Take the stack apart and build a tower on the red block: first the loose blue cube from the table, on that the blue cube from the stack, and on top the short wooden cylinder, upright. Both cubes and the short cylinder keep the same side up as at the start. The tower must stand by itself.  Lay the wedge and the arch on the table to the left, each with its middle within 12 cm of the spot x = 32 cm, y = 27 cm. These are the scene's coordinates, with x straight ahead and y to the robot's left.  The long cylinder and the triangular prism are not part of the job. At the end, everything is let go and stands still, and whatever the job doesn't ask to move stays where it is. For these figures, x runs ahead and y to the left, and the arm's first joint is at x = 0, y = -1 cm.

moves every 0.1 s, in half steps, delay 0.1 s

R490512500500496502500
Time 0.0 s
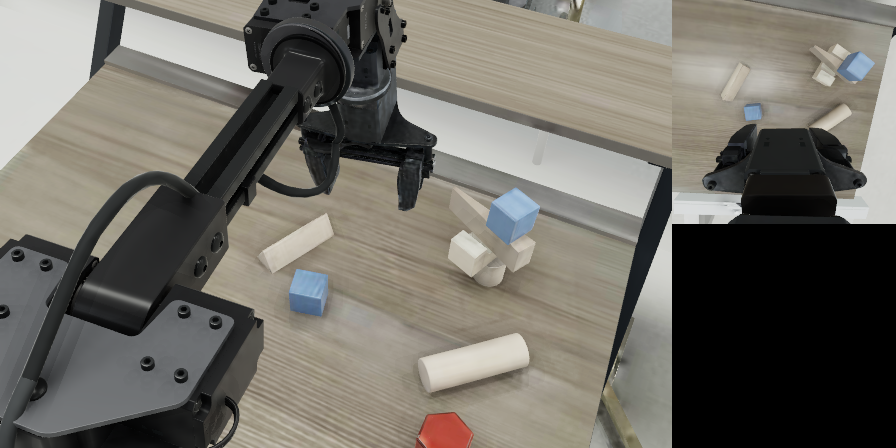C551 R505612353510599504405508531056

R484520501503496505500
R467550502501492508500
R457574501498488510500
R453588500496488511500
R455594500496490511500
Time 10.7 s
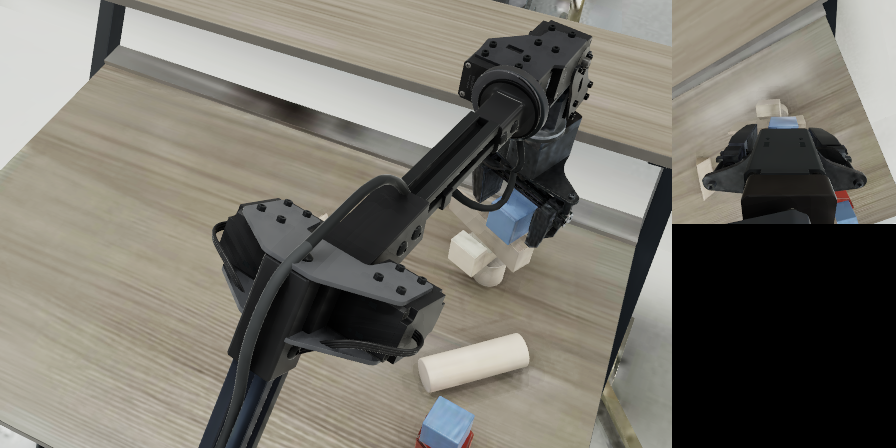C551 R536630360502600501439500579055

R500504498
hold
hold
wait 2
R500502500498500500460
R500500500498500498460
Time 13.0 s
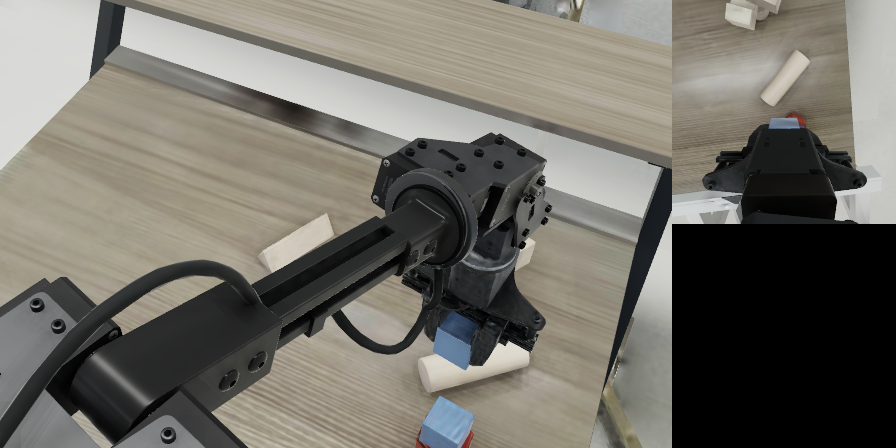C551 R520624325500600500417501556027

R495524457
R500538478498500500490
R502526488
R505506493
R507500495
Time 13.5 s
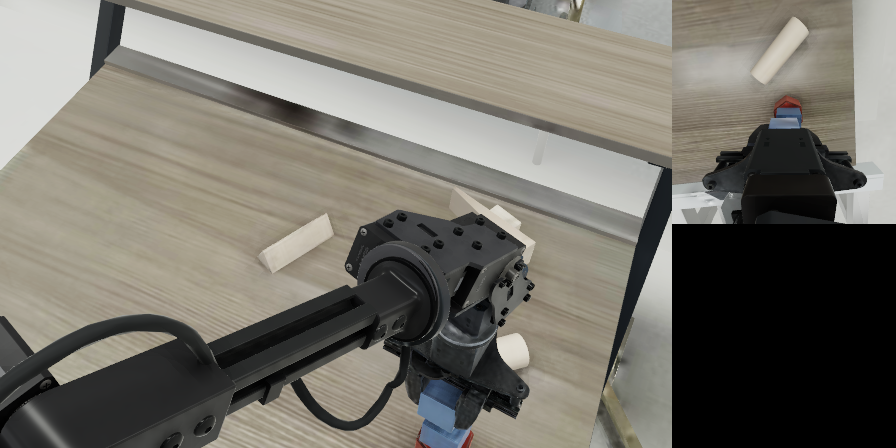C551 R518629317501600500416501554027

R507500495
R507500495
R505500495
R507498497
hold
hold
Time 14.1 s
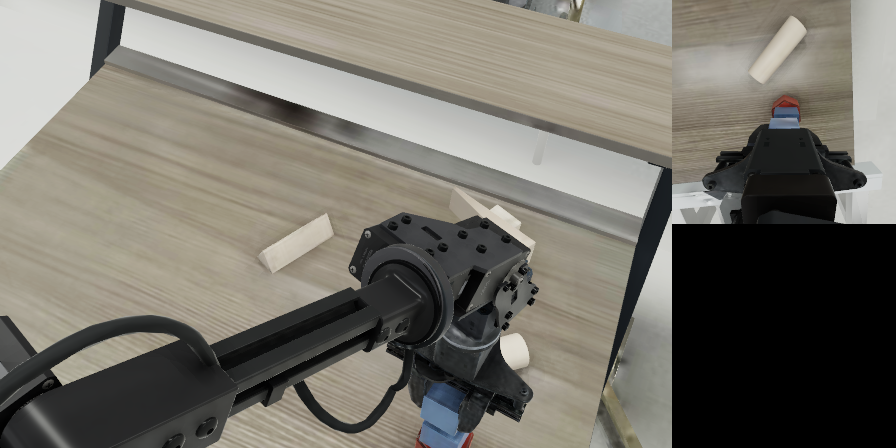C551 R518629317501600500416501554027

hold
hold
R502508498
R504518499
R502518498
R498514498
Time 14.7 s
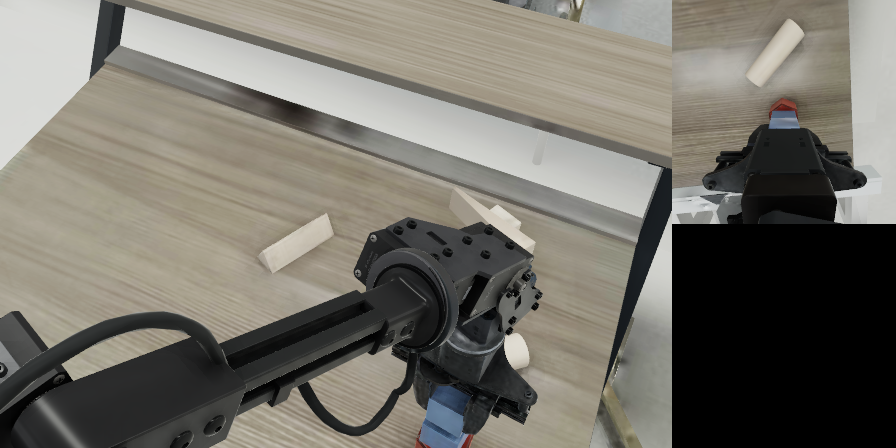C551 R519631317502600501416501554027

R500508498
R498504498
hold
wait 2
R500500500498500500530
R500500500498500500530
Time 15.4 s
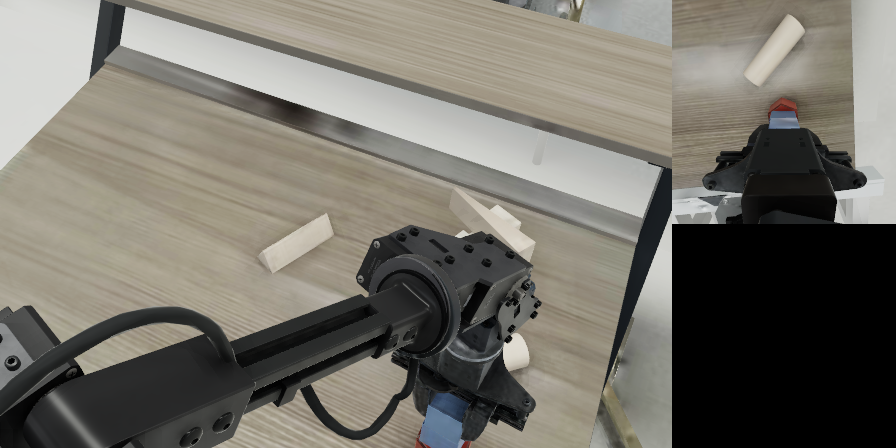C551 R519632317501600500416501554030

R500500502500502500523
R498500502500500500505
hold
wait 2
R500478502
R500454502503500496500
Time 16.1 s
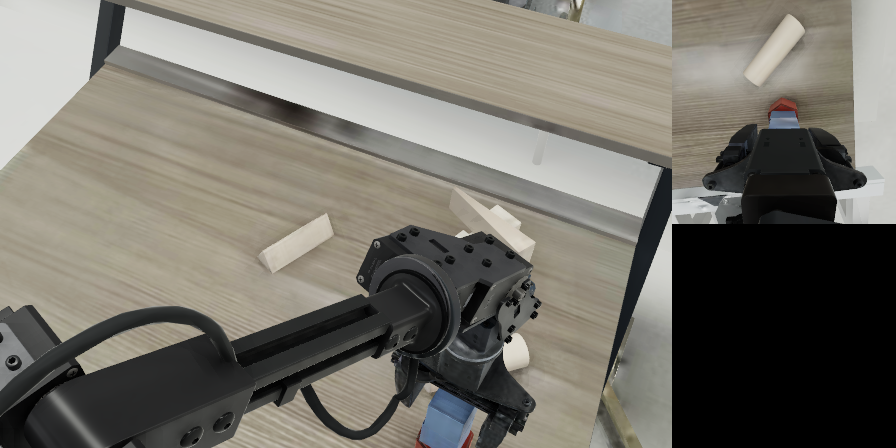C551 R519632316501600500416501554055

R500440512503494496500
R501434518502488498500
R506450536502474500500
R509466554502460500500
R512482571500448500500
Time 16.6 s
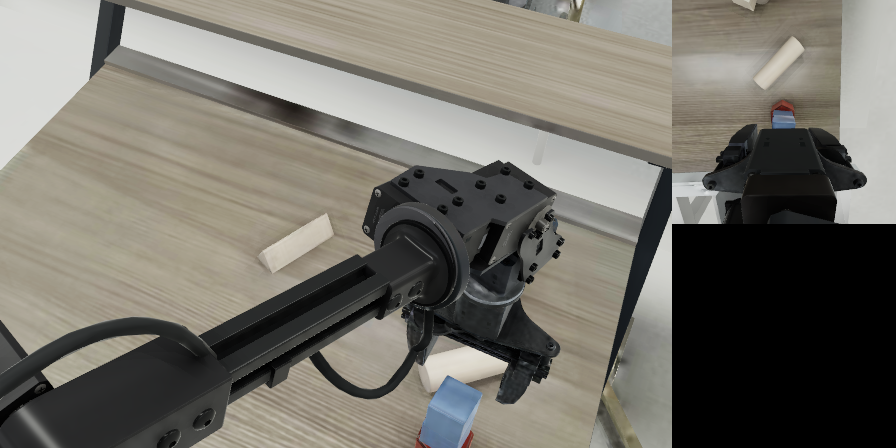C551 R521620321503600502410502544055

R515498580496438501500
R514506586496436501500
R513512588498436502500
R514518586495436503500
R514520584496438501500
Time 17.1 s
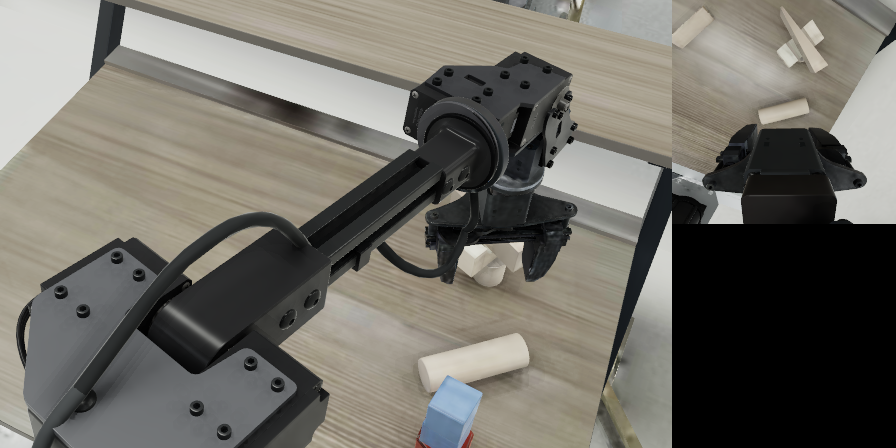C551 R527618340503600503400503491055

R514524584496438501500
R512528583495440503500
R508530568496450501500
R505536556496460501500
R498546534495476503500
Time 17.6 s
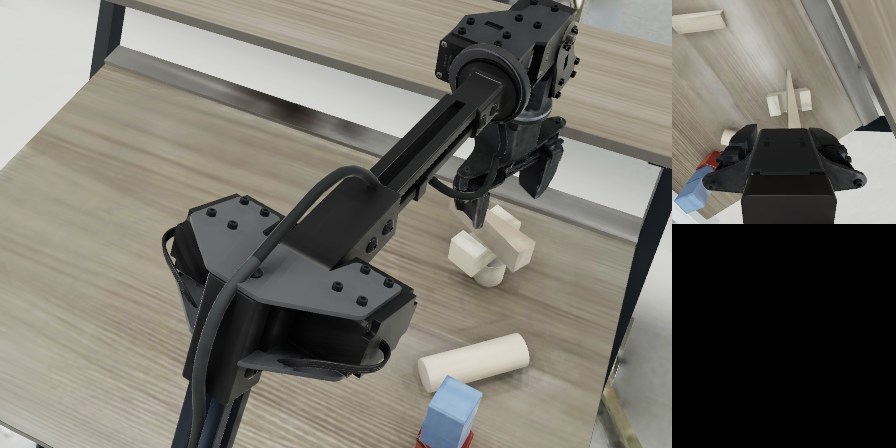C551 R533623359503600503417504444055

R497558518495488505500
R495538507495494503500
R495512503
R495500505
R495500503
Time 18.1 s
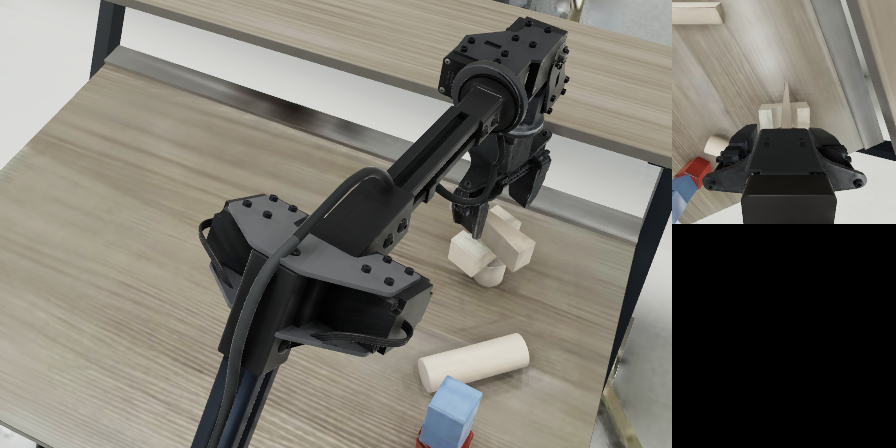C551 R533630362500600500422500438055

R495500503
R495498505
R495500503
hold
hold
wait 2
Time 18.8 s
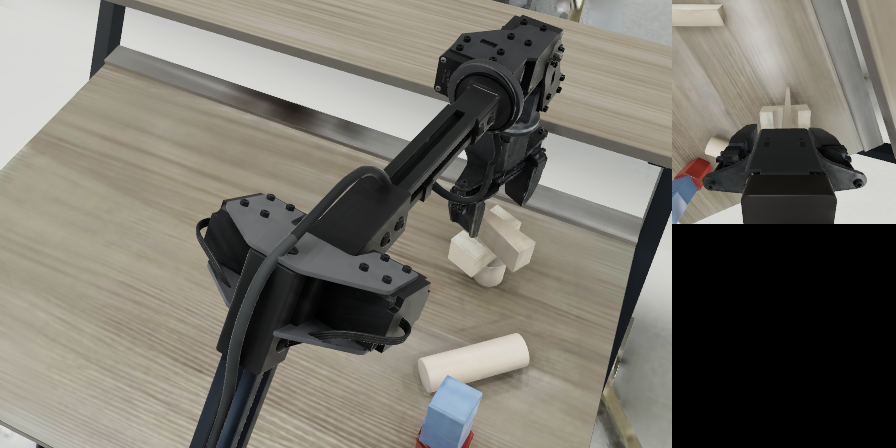C551 R532630363500600500422500437055

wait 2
R504516499
R508530499
R505534497498500500500
R503530496
R503518494
R503506496
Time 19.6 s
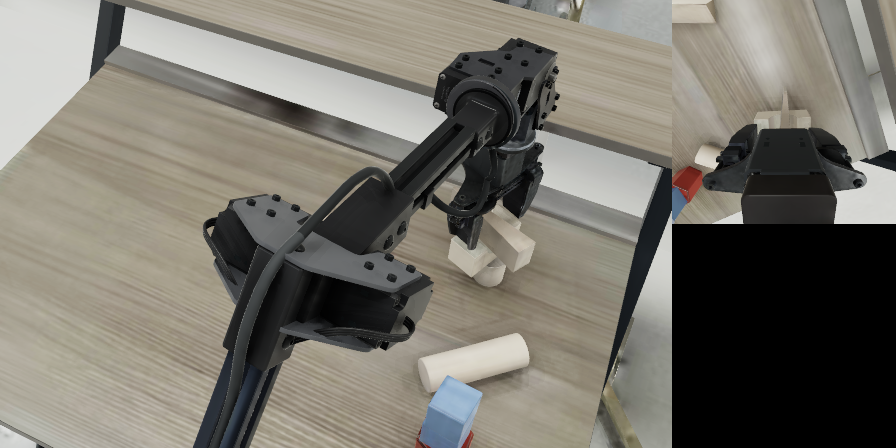C551 R533636363501600500422501437055

R503504496
R503502496
R503502496
R501504496
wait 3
R504498499500500500460
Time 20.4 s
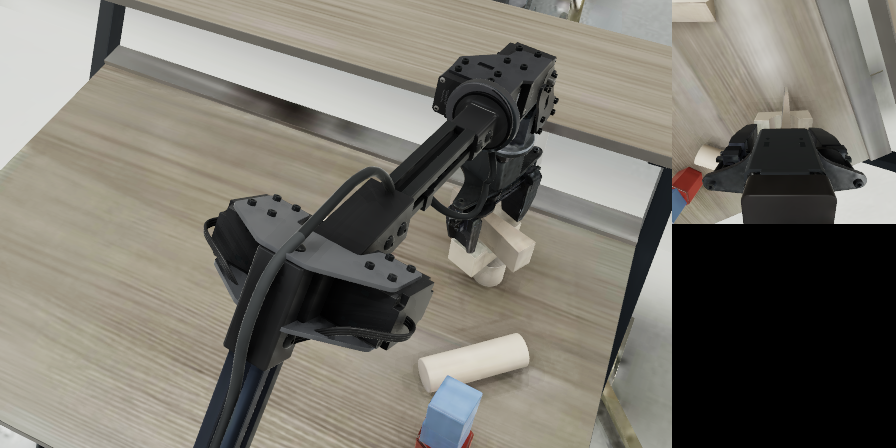C551 R532636363501600500422501437055

R502498500500500500460
R500500500500500500460
R500500500500500500478
R500500500500500500488
R500500500500500500488
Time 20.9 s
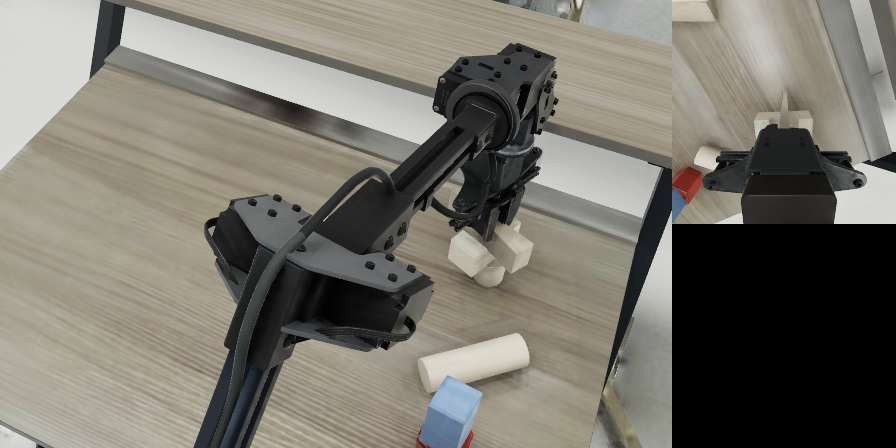C551 R532637363501600500422500437014

R500498500500500500488
R498474500500500498490
R498444502503500496490
R487438496
R477438490502502500490
R448452483502502500490
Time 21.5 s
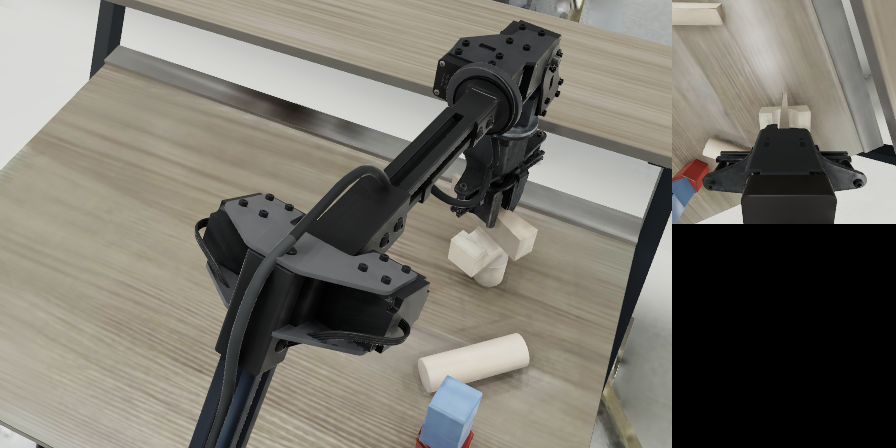C551 R532630362501600500422501437014

R421470478502500498490
R394480481
R379484483505498497490
R372492490504496499490
R369500495504494499490
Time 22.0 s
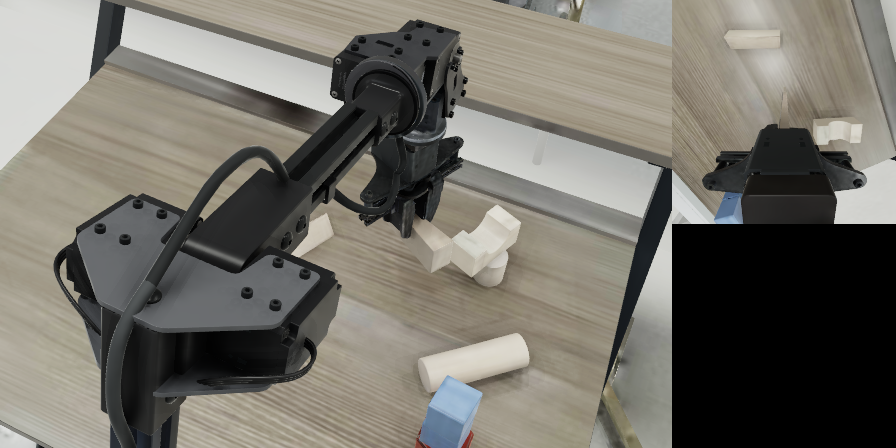C551 R511626356500600500421500439014

R369506506504494499490
R366512511504494501490
R369524520502494500490
R370536522498494502490
R390544525498492502490
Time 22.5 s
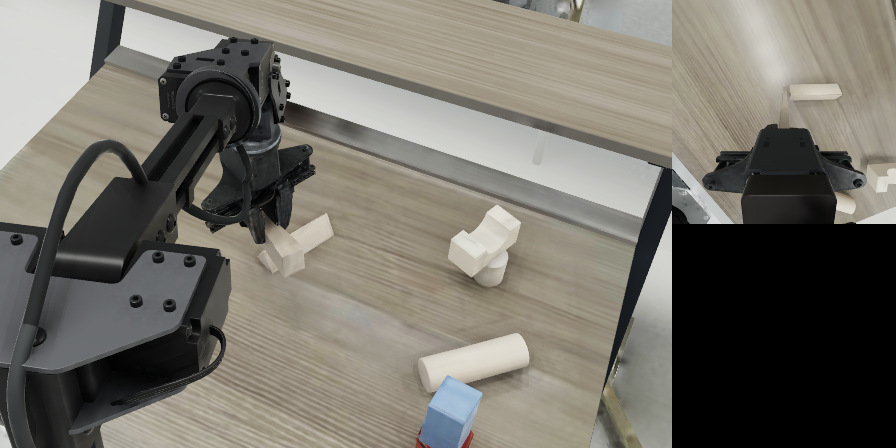C551 R481630358500600502421502439014

R408552527500492500490
R443558514
R465560504
R486548498496500499490
R495540495
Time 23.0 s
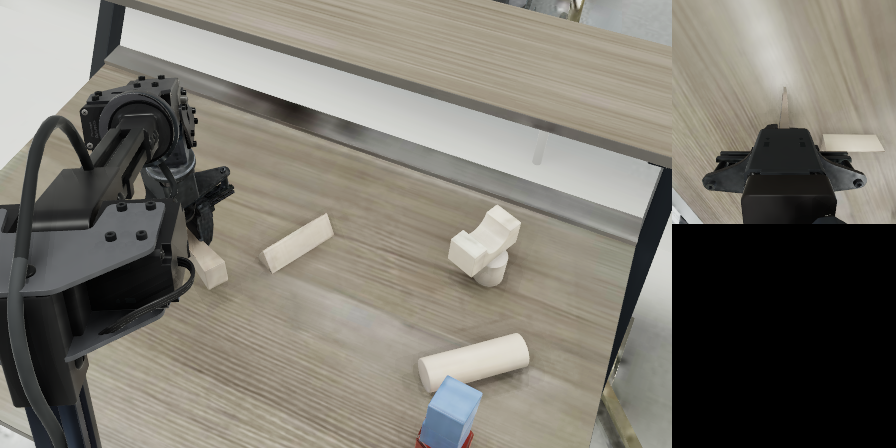C551 R466642362500600503423502436014

R496528497
R496520497
R496512497
R496504497
hold
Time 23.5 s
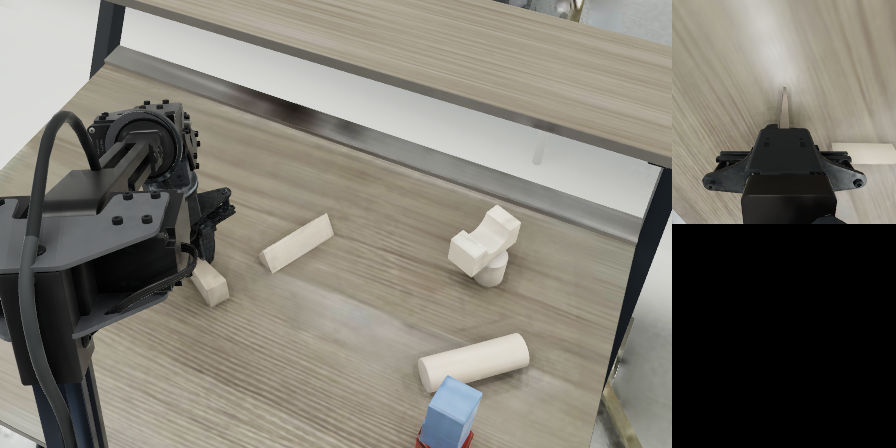C551 R466648362500600501423501436014

hold
hold
R498502500498502500540
R498502500498500500540
R500500500500500500533
R498500500500500500513
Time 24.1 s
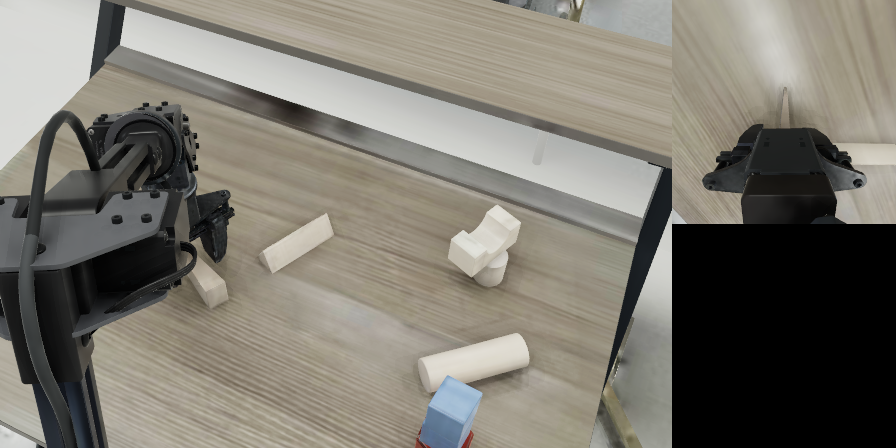C551 R465648361500600501423500436047

hold
hold
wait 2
R502472502502502500500
R505448505502504500500
R513436504504512501500
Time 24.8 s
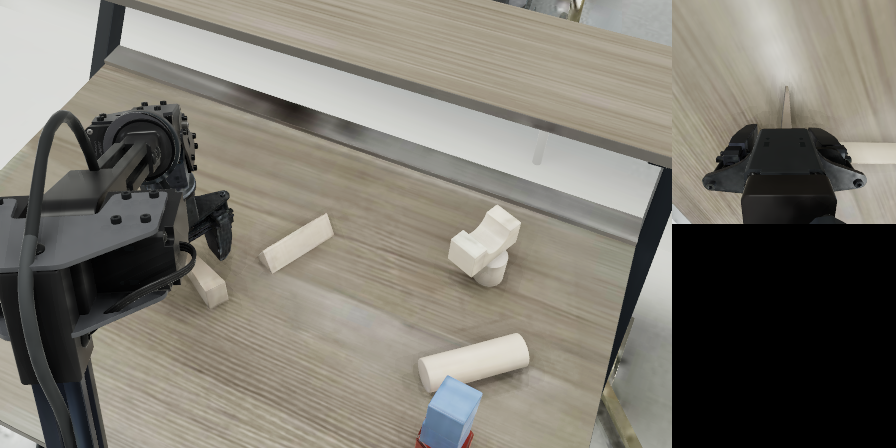C551 R465647361500600500423500437055

R523430506506518501500
R553442501502534500500
R577452501502548502500
R601464501502558502500
R611476501502566502500
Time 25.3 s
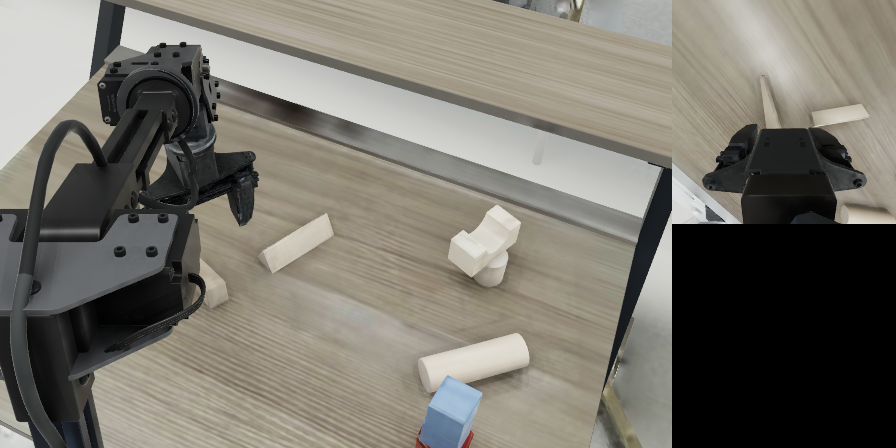C551 R473634362500600501410500457055

R614482500502566502500
R614486498500566502500
R612488497500566502500
R612494495500566502500
R613500493500566502500
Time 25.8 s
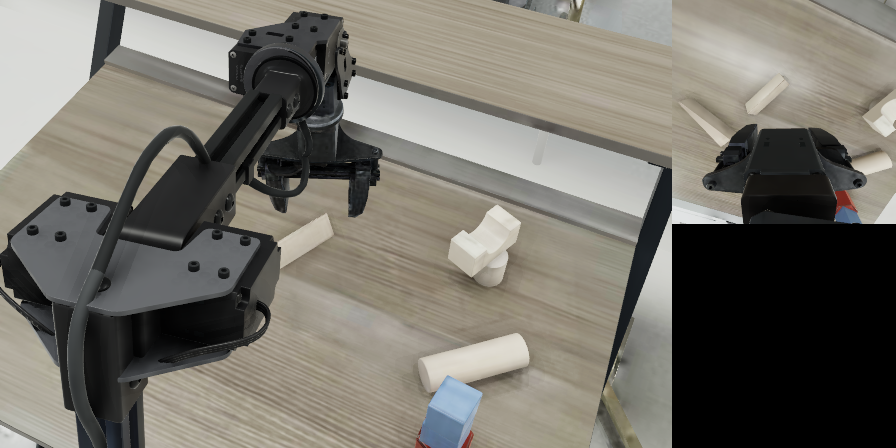C551 R498628363501600503401501512055

R613500493500566502500
R611502491500564502500
R611506491500564502500
R597512491499554504500
R581520490497544504500
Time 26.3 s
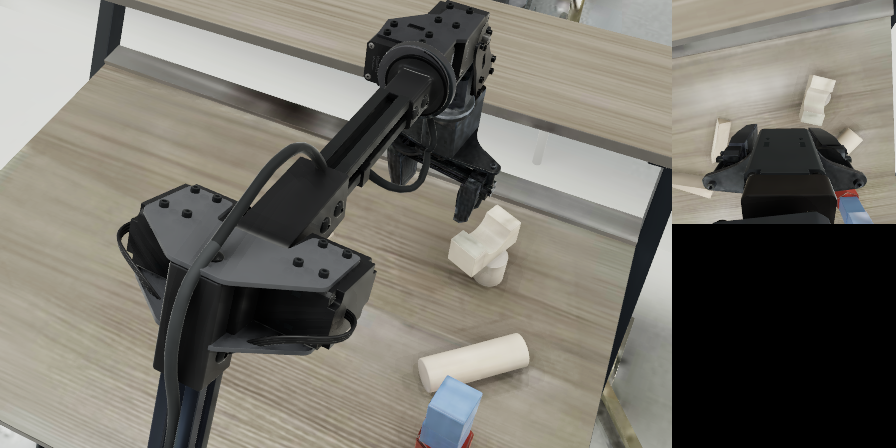C551 R522627364503600503421500562055

R553536489497528504500
R530552491497514504500
R516534493497508504500
R509516493
R509504495
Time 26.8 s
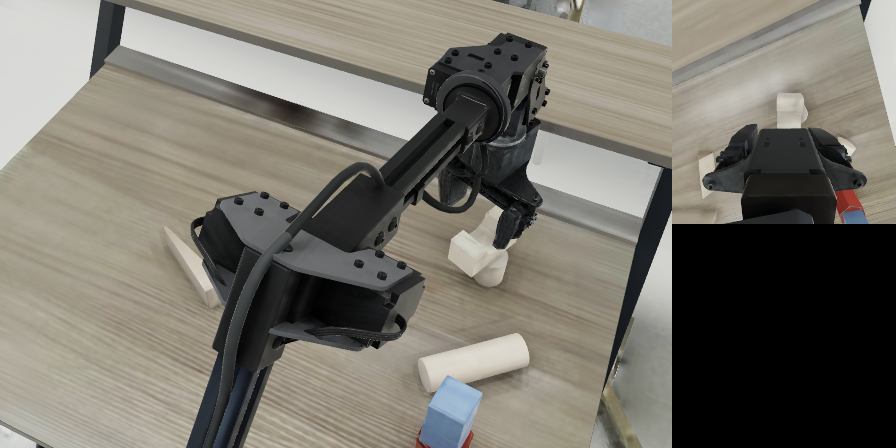C551 R530634363501600500432500574055

R507500495
R507502495
R507502495
R507502495
R504500499
hold
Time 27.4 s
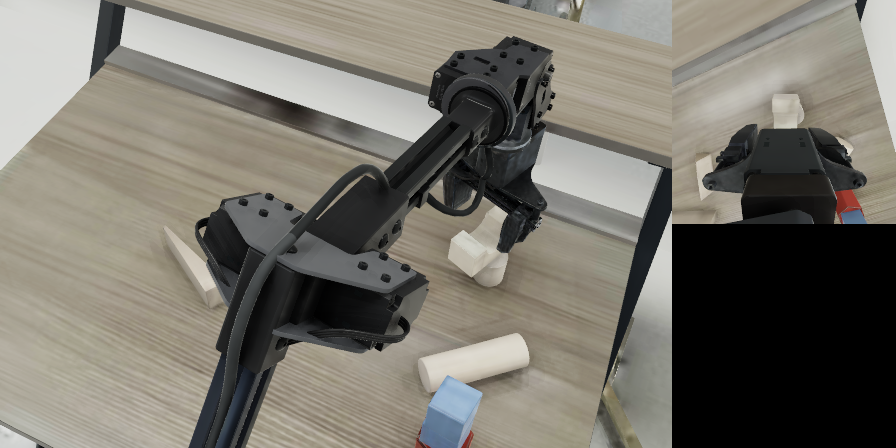C551 R531635363501600500433501574055

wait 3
R502514500
R504526501
R502534500
R500540500
R500534498
